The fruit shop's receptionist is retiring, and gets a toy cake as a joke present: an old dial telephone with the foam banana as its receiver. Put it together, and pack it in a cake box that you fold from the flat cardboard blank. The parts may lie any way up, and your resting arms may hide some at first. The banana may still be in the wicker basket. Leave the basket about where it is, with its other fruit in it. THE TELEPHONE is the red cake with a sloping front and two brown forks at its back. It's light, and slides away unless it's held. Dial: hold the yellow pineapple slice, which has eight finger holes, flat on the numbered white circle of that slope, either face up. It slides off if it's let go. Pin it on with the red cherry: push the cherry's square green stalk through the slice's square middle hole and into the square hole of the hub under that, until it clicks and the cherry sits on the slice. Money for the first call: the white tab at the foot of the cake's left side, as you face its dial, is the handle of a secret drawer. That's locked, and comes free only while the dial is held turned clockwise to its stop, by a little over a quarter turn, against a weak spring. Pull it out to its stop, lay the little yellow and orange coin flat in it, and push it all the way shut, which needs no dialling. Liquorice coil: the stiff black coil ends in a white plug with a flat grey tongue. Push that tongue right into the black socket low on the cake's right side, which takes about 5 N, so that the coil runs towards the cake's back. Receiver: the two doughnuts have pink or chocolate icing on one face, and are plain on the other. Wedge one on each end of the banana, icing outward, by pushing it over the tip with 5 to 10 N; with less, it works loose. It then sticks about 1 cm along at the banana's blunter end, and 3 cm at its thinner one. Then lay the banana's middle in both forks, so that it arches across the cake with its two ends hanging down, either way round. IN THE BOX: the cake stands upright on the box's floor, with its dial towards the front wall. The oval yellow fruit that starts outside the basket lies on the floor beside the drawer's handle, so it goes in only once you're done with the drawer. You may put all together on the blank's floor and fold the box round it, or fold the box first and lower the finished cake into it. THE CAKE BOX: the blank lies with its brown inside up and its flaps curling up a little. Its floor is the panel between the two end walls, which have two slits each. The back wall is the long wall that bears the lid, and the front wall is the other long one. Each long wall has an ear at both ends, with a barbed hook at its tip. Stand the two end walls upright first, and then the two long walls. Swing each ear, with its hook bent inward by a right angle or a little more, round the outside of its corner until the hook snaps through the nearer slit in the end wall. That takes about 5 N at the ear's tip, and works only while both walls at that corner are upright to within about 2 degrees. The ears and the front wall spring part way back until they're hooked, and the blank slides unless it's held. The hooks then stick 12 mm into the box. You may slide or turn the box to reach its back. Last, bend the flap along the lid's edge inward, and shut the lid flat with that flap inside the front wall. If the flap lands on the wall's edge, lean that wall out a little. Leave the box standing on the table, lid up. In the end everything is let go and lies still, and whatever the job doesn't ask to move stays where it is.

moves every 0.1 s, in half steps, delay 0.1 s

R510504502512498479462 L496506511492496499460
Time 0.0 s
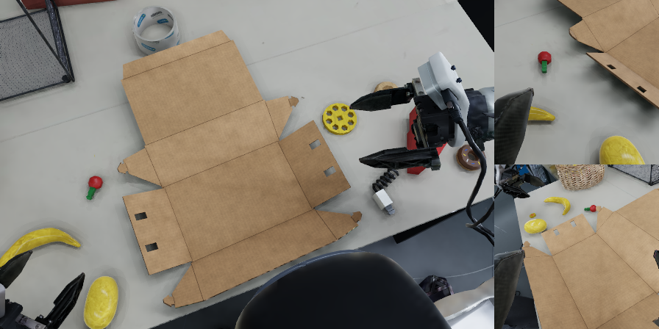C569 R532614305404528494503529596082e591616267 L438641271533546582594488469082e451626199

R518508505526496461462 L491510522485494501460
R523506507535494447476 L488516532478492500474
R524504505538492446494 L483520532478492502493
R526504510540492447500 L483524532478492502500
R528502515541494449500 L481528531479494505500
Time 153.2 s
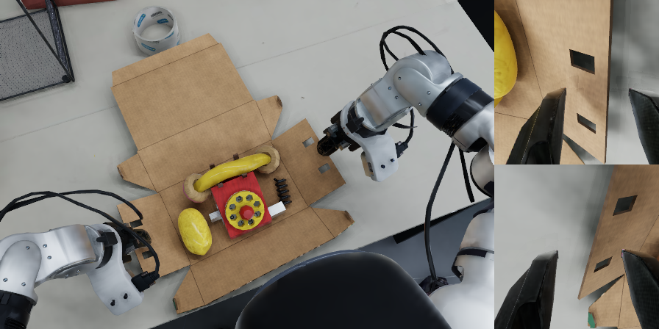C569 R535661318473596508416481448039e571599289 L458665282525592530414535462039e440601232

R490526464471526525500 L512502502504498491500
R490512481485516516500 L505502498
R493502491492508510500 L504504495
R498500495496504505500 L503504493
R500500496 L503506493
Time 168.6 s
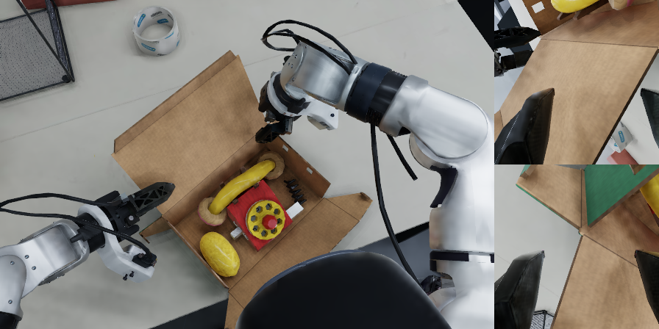C569 R506649324463593507484501401057e550591293 L471641298560547565442581495054e440600228

R499498504
hold
hold
R508510501500496500500 L503498497
R515522501500490500500 L505496493
R513536501499492502500 L508494490
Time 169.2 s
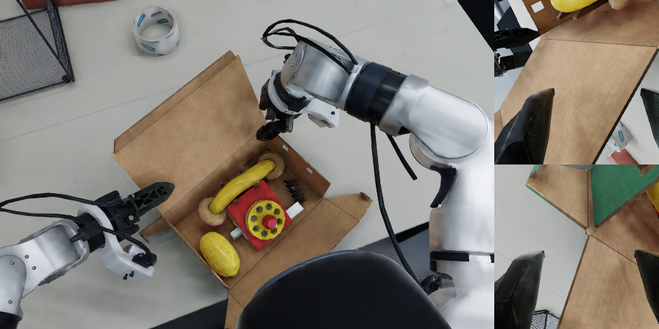C569 R506649325463592508485502401057e550591293 L471641298559547565442581495054e440599227

R508544497 L508494490
R503534497 L507496492
R501524496498508499500e492496499 L505496491
R503524497498516499500e492492499 L507494492
R504518495497514501500 L507494492
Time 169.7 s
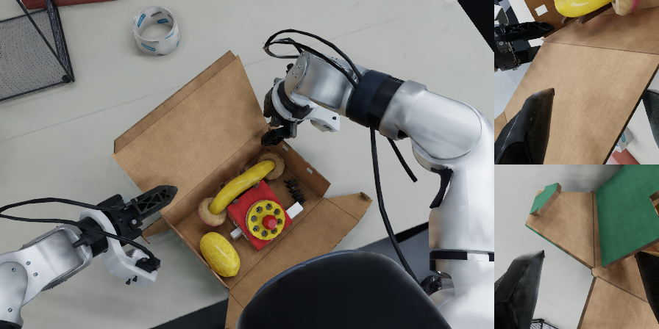C569 R508655326463593508486503401057e551593293 L472640296559547565441581494054e440599226

R507512494497524501500 L506496496
R506504490497532501500 L503496497
R509502487496540500500 L503496499
R506502485495542502500 L503496499
R506506483495542502500 L503496499
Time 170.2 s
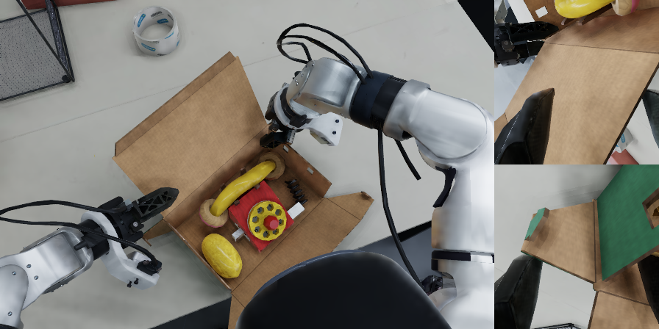C569 R509656326465592517465504406057e552591293 L472640296559548565441581494054e440598225

R506506483493542502500
R507508481493542502500
R505508481491542501500
R505508481491542501500
R505508482493542502500
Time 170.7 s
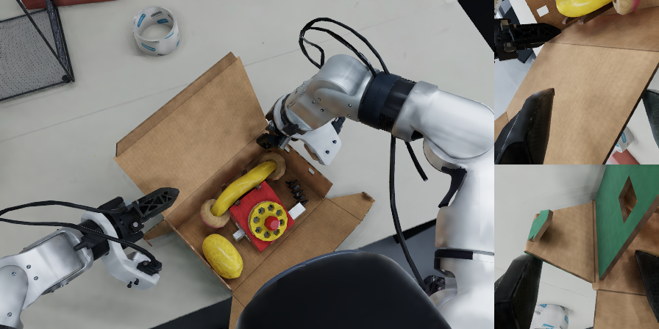C569 R510656325472592528437504422057e554592293 L473640295559547565442581494054e440598225

R501508485492528503500
R498508489495514502500
R497508490495504502500
R497506490
R497506490
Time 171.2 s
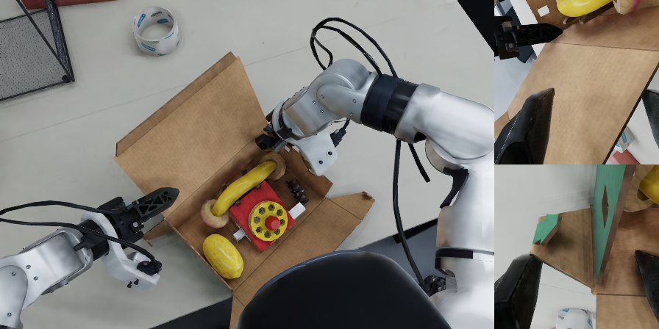C569 R511656325476592531426503432057e555593293 L473639295559547565442581495054e440598225

R497506490
R497504492
R498504493
R500502496
hold
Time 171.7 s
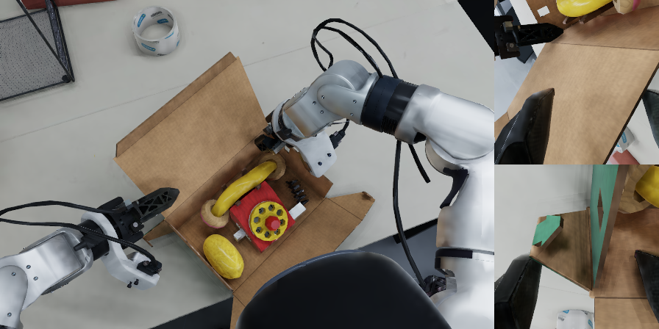C569 R511657324475592530426502433057e555594293 L473639295559547565442581495054e440598225

hold
hold
R501500498498500499460
R501500496500500500460
R501500496500500500460
R501500498502500501475
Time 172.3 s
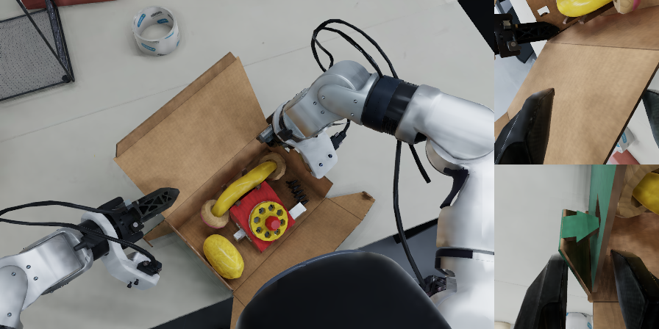C569 R511657324476592529426502433018e556594293 L473639295559547565442581495054e440598225

R501500498500500500490
R504500501
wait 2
R503500503
R503500503
hold
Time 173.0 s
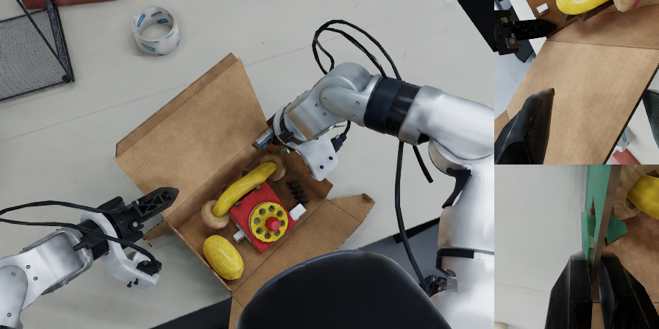C569 R511657322475592528426500432005e556594293 L473639296559547566442581495054e440598225

hold
L486492497
L471482491
L455470476
L447464465
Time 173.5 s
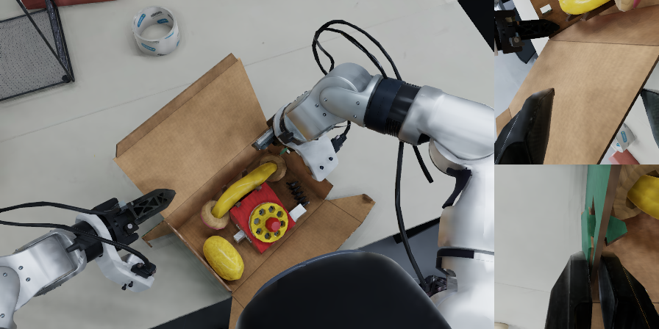C569 R511657322475593528426501432005e556594293 L471637294561546565443582495054e440597225

L464472477493506525500
L485484494485514546500
L496502505473522554500
L496516500465524553500
L491538495459524551500
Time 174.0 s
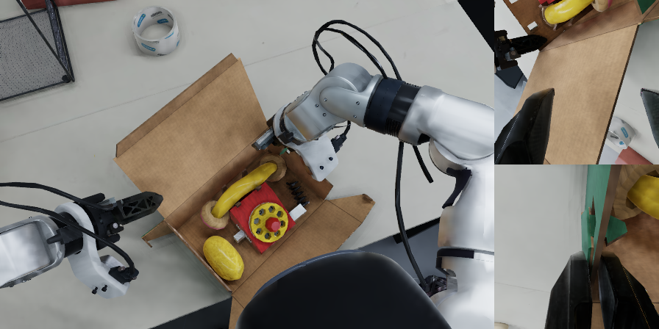C569 R511657322475593528426501432005e556594293 L468633292555565552424565497054e441593228

L482556485457520550500
L485566488468508556500
L491568496480498563500
L500554506498492566500
L505540510511492566500
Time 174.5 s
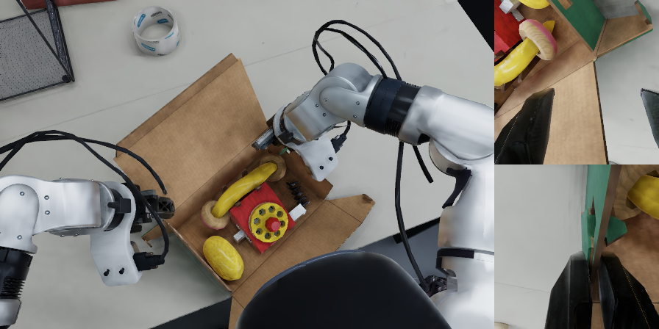C569 R511657322475593528426501433005e556594293 L468645290526592529404528497054e444592241

L499518508511492543500
L496506505507494520500
L489500506503494508500
L492498505502496505500
L490498505
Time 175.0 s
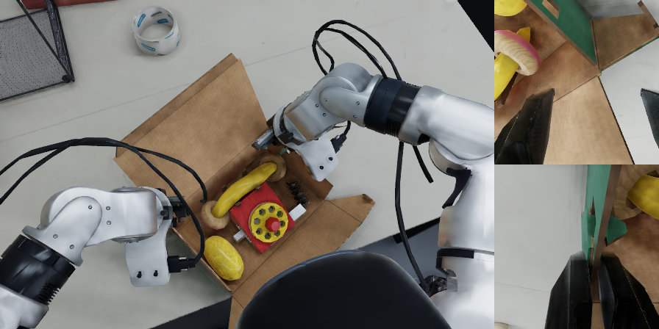C569 R511657322475593528426501433005e556594293 L470648291505594533400507496054e445591243

L492498505
L494500504
L497500503
L497500503
hold
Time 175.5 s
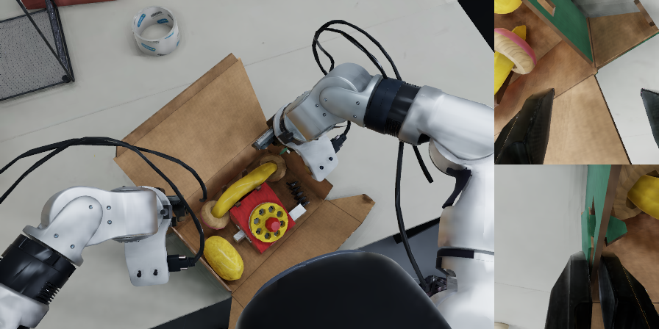C569 R511657322475593528426501433005e556594293 L469648291503594534400506495054e445591243

hold
L500514496
L501530492
L503542493
L502542494
L501532498
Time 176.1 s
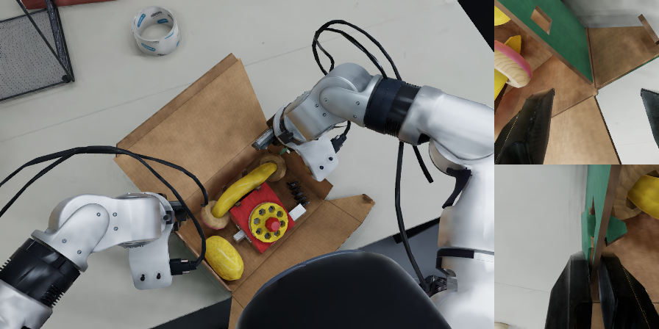C569 R511657322475593528426501433005e556594293 L469653291503594534400505494054e445593243

L505522493502486501500
L510514491500472500500
L512510485499460497500
L513506483497454497500
L515504482498452495500
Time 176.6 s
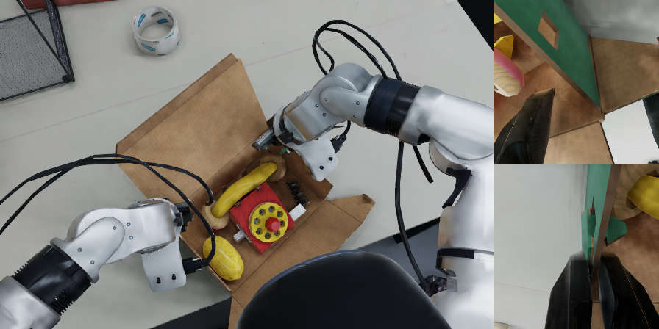C569 R511657322475593528426501433005e556594293 L469656290495593536403503477054e445596243

L516504480498452495500
L515504482498452495500
L515502484497454497500
L513502488497454497500
L511502489499452497500
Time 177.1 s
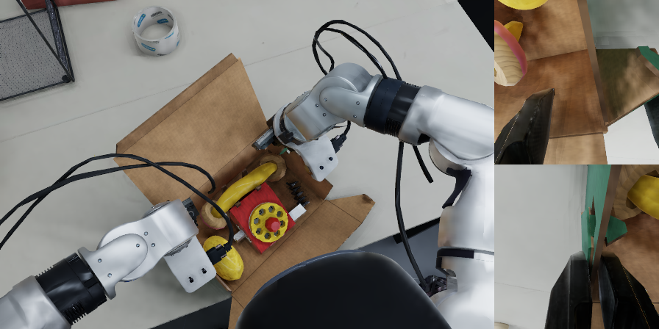C569 R511657322475593528426501433005e556594293 L470656287483593532417504444054e445598245

L507502492499468497500
L505502493499484497500
L504502495
L504502495
L506502496
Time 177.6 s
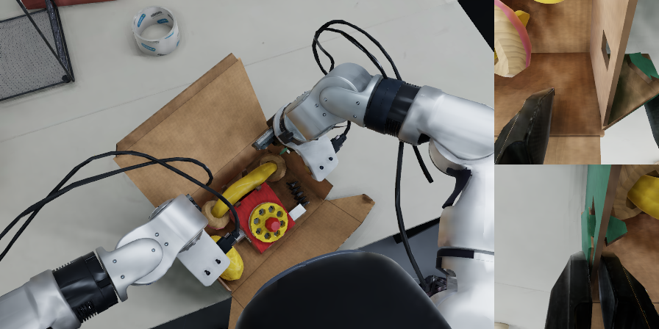C569 R511657322475593528426501433005e556594293 L470656286478593529428505430054e446600247

L506502496
L503502497
hold
hold
hold
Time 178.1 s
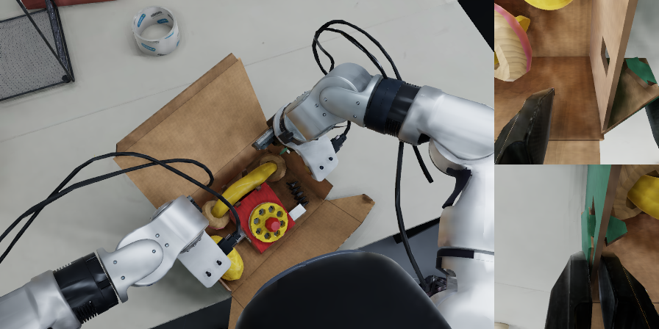C569 R511657322475593528426501433005e556594293 L470657286479594528428505430054e446600246

L501500498500502500460
L501500498500500500460
L504500501503500499460
L504500501503500499478
L501500496500500500494
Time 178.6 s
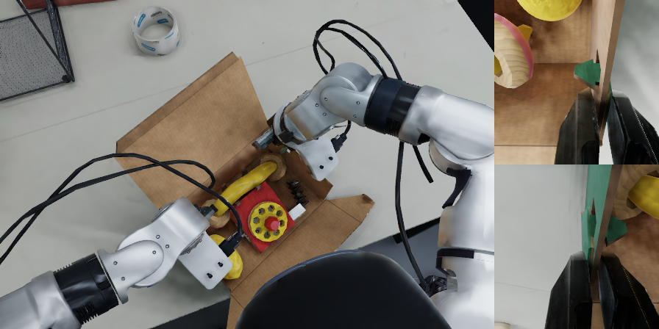C569 R511657323475592529426501433005e556594293 L471657285480594528428505431006e446600246

L502500494500500500495e503484503
L500500496499500502495e503484503
L499500497499500502495
hold
hold
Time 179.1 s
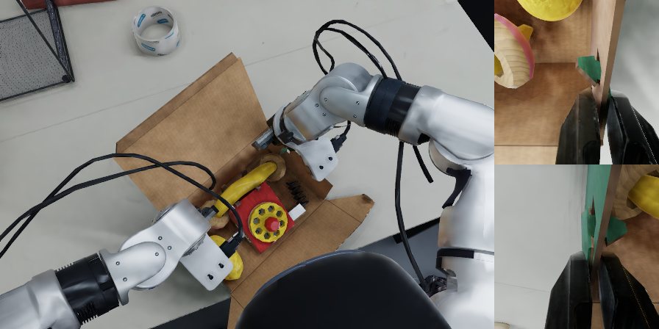C569 R511657323475592529426501433005e556594293 L471657285480594528428505431005e446598247

hold
hold
R500500500500500500540
R500500500500500500540
R497500497499500502529
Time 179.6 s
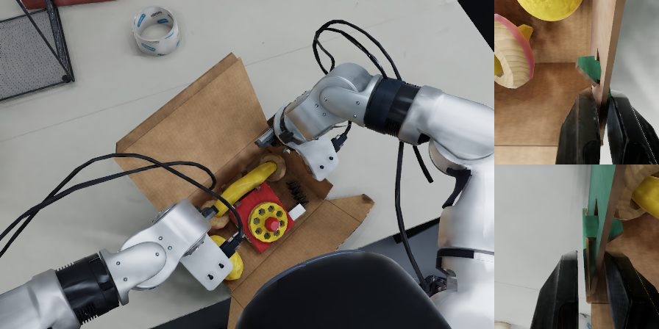C569 R511657323476593529426502433024e556594293 L471657285480594528428505431005e446598247

R497498497499500502509
hold
hold
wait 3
R499480502
R499460502
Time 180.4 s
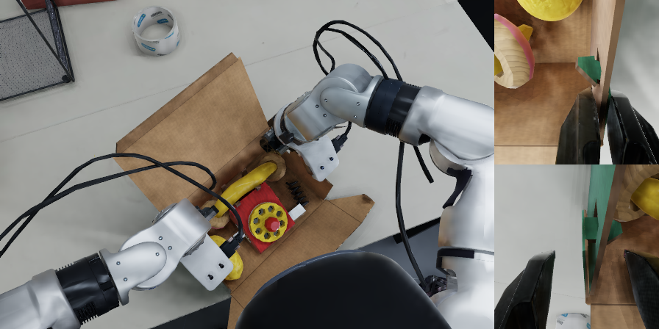C569 R511657323476592529426502433043e557593293 L471657285480594528428505431005e446598247

R514454497
R530458494
R554470489
R563476481
R560484465482512508500 Le504486501
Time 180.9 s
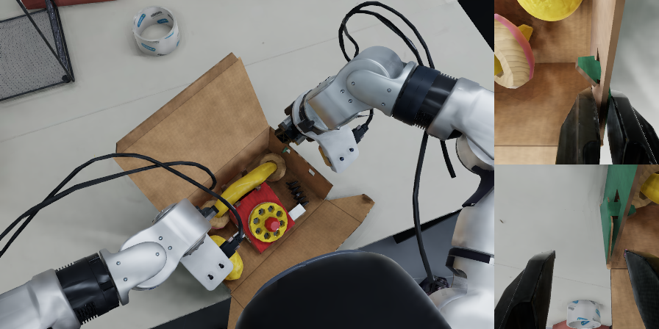C569 R519648323476592530424501435043e563589290 L471657285480594528428505431005e446598247

R549488450466526515500 Le503484503
R546490419453540521500 L498502506500502500495
R550492399449542521500 L498502512501508498495
R536494383446542522500 L497500525500516500495
R521496379445540522500 L496500533500520500495
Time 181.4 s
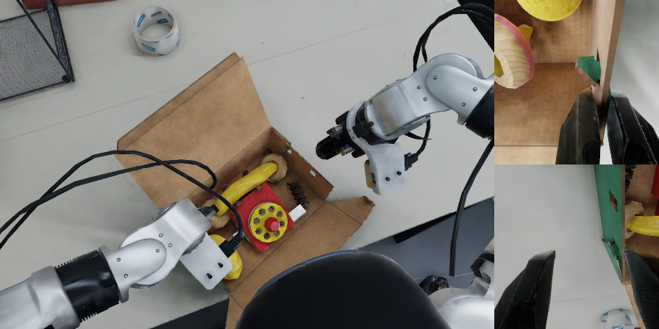C569 R533644310471594515411479459043e578586282 L471657286480594529426505433005e447596248

R497502385443540521500 L494498538500522500495
R483506395441538520500 L494498538500522500495
R466514410440540522500 L494498538500522500495
R461518423442542523500 L495498536500524500495
R461524436444546523500 L494498532500520500495
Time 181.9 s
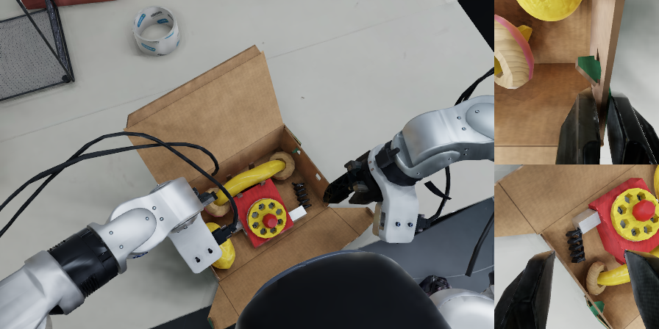C569 R532644289456589490410456501043e586587273 L471657294486594531416505446005e448595250

R465528441446548524500 L496498528502516501495
R479532449451552522500 L495498518502510501495
R488532453453554521500 L496498509
R502532456454556519500 L496498505
R508532458454556519500 L496498505
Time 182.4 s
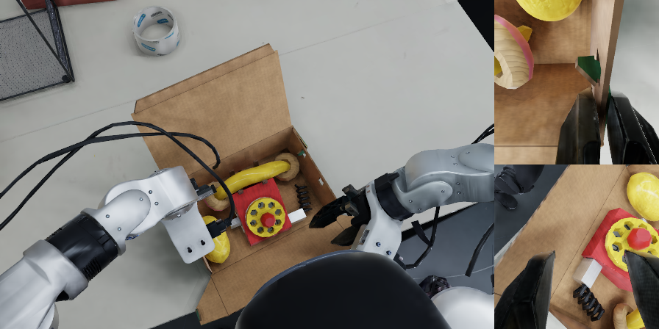C569 R526651279436575481428451549043e588589271 L471657298489594532411505454005e450595252

R509528465455558517500 L496498505
R506524472456558515500 L496498505
R503514482469538509500 L499498504
R501506487481518504500
R500502489491506501500
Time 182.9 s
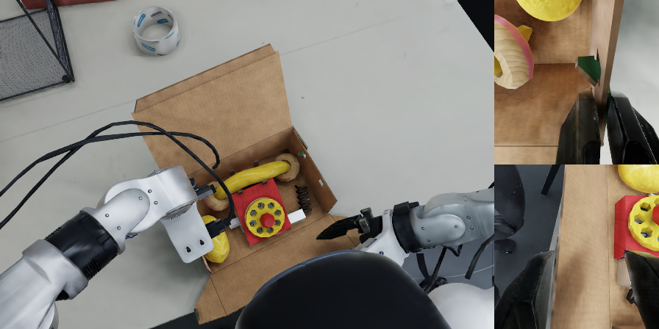C569 R528656275424564489456461581043e590591269 L471657298489594532411505455005e450595252

R502502490494504500500
R502502488494502500500
R501502487493502502500
R500502489494502500500
R498500493
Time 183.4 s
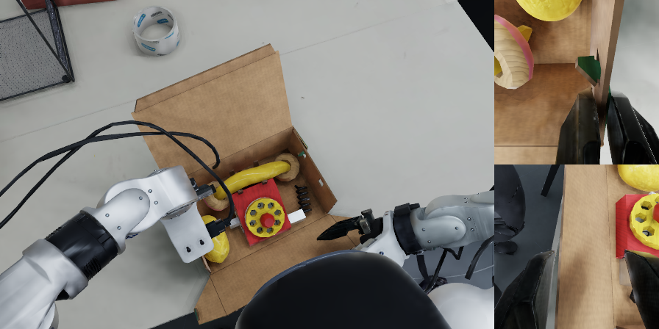C569 R528656274423563489458463583043e590591269 L471657298489594532411505455005e450595252

hold
hold
hold
R501518503
R500534506
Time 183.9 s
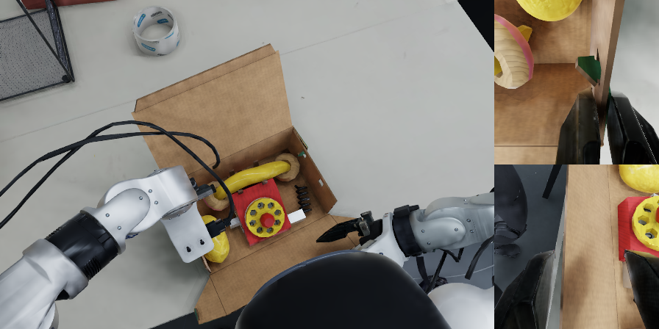C569 R528656273423563488458464584043e589591270 L471657298489594532411505455005e450595252

R499544513
R497540518
R494516526
R491496529
R486474535490500494500
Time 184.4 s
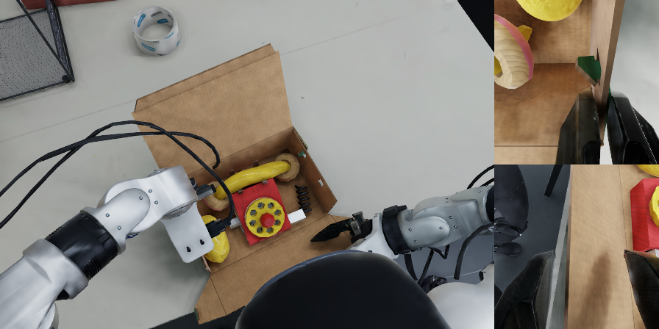C569 R527663276424563488458465584043e586596276 L471657298489594532411505455005e450595252

R484464537478500490500
R484466537475502488500
R485476533476504489500
R487484529482502491500
R487486529487502495500
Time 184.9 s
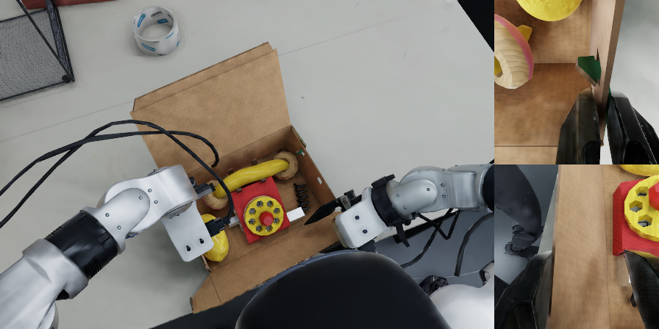C569 R524658280429567476455484588043e585593277 L471657298488594532411505454005e450595252

R491488524493502497500
R490490526491502495500
R490490526488502493500
R487490527486502492500
R487490527488502493500
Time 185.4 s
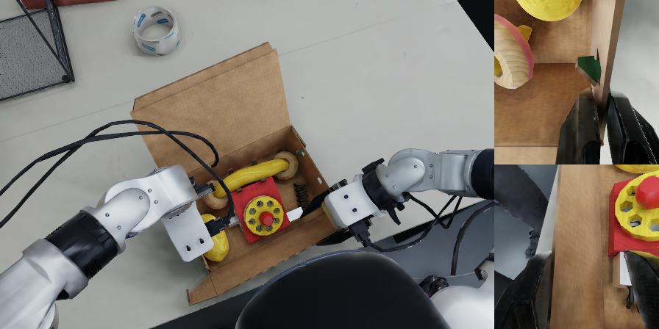C569 R523656283433567467454498589043e582593280 L471657298488594532411505454005e450595252

R491492524495502496500
R493494519
R494494515
R494494515506502502500
R494494515506502502500
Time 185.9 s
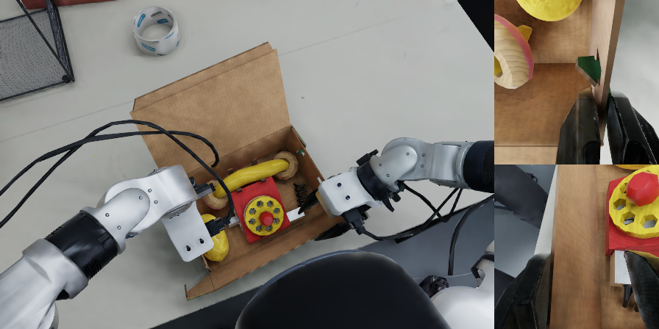C569 R523656284435567463455505589043e581593281 L471657298488594532411505454005e450595252

R494494515506502502500
R494494510
R495496507
R499498504
hold
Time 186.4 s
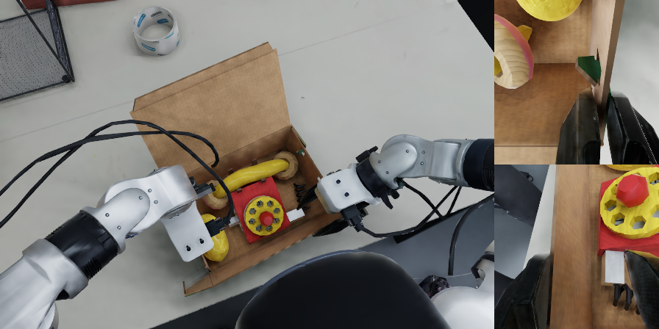C569 R522656286434567465455502589043e581593281 L471657298488594532411505454005e450595252

hold
R500500500500500500460
R500500500500500500460
R499502502501500498471
R501502498501498498490
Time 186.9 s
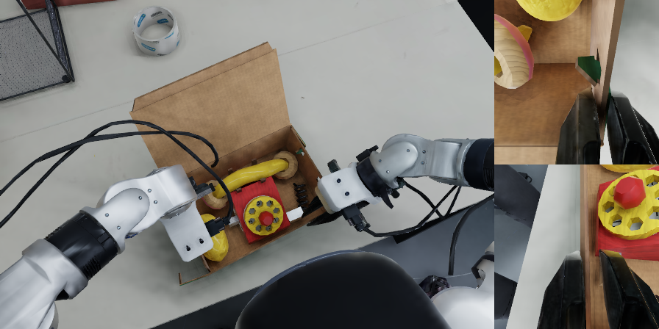C569 R521655286434567466456501590006e581593281 L471657298488594532411505454005e450595252

R504504495
R504504495
R503504497
R501502496
R501502496
R501502496
hold
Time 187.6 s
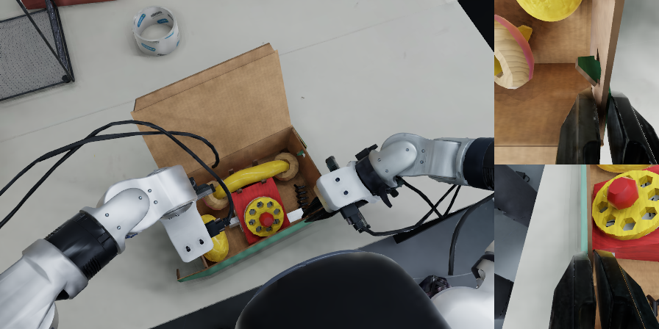C569 R521655287434567467456501590002e581593281 L471657298489594532411505455005e450595252

hold
L500500500500498500540
L500500500500498500540
L500500500500500500540
L498500499500500500523
L498500499500500500509
hold
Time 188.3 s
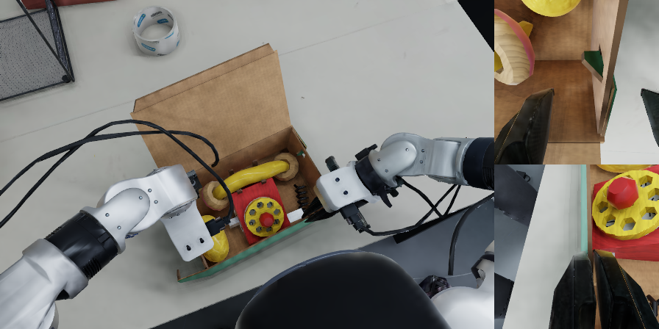C569 R521655286434567467455501590003e581593282 L471657298488594533411505454056e450595252

hold
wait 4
L500488500
L503474499
L503466499
L505464498498502499500
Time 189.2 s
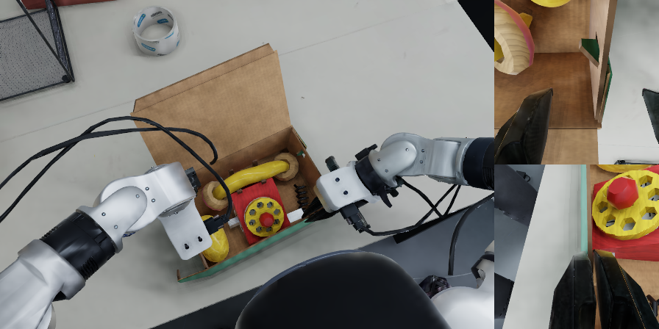C569 R521655286434567467455501590003e581593282 L470654299488593533411505454056e450593251

L512466481492482493500
L520466465485462483500
L535474436483448478500
L547482417481446478500
L551492406482450480500
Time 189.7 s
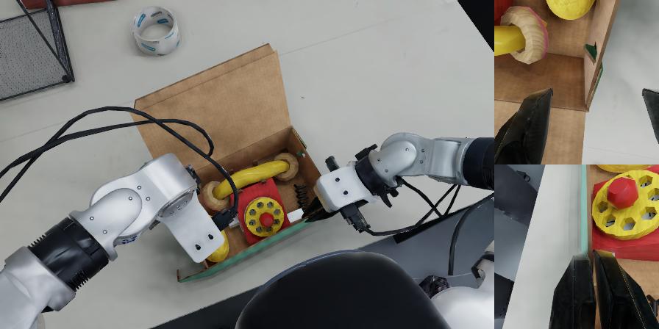C569 R521655286434567467455501590003e581593282 L473647291489596524423508436056e449590249

L550498404481452482500
L541506417482456485500
L534510429484458485500
L523514451486458486500
L516520463486458486500
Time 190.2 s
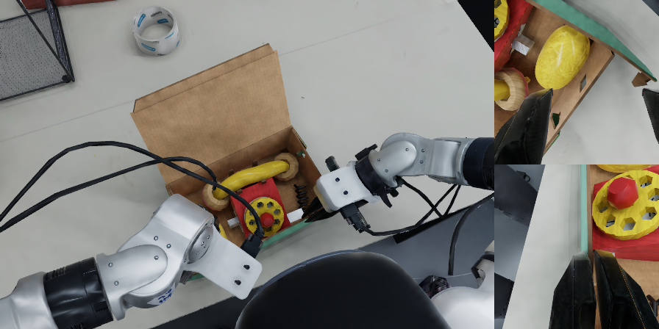C569 R521655286434567467455501590003e581593282 L482647273496599511450507414056e447589246

L508516479488472491500
L504508491493488495500
L501504496
L501504496
L500506496
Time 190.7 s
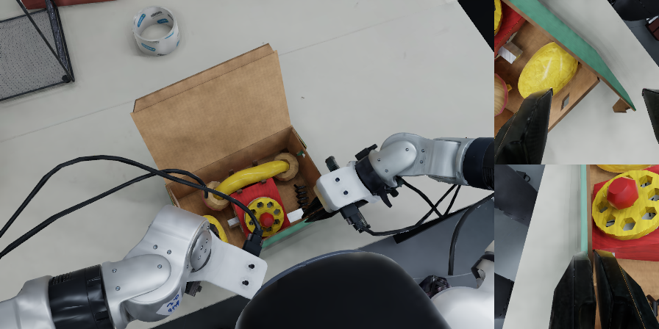C569 R521655286434567467455501590003e581593282 L484648270500600506463505407056e447591246

L500506496
L501504496
hold
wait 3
L498518499
L498532499499498502500
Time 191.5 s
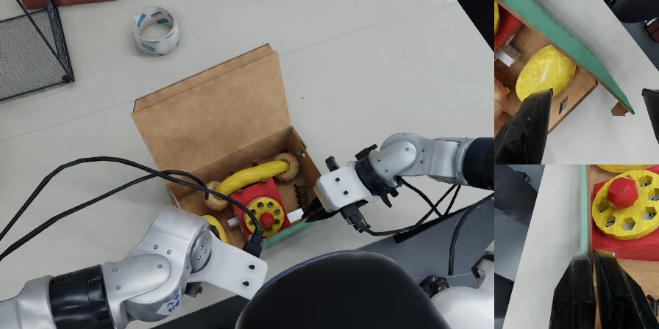C569 R521655286434567466455501590003e581593282 L484649269501600505464505407056e447591246

L498528499
L497524503
L497524503
L497526503502502501500
L496518505
